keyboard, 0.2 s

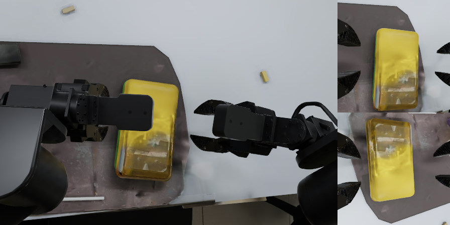R 275 767 5, -38 92 7, 16 -1 99, 41. L 84 766 26, 39 92 0, -5 2 -100, 43. Camera 858, 27 96 4, 96 -27 0

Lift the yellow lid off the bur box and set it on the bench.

R> a4 f1 s3 q1 x1 L> d4 f2 s3 e2 j1 x2
